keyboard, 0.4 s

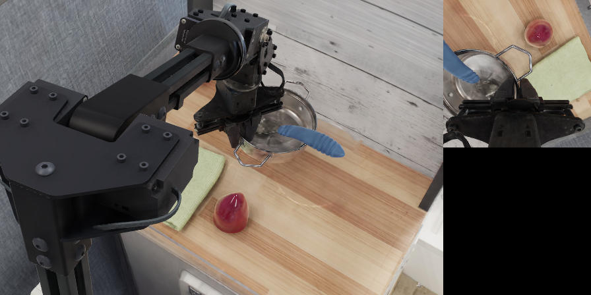R 18 542 394, 0 100 0, -93 0 -37, 6. Camera 612, 0 82 57, 100 0 0

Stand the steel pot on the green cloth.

> a84 f2 s6 i1 e21 x6
